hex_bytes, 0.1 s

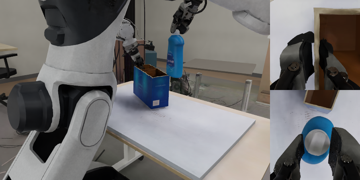R 167 36 847, -36 83 44, 78 0 63, 33. L 41 269 1134, 40 90 16, 36 1 -93, 3. Camera 416, 0 33 95, 100 0 0

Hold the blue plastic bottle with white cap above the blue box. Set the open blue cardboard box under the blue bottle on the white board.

84F8777FE80F80A7E3FFF8088678048198027ABFFF
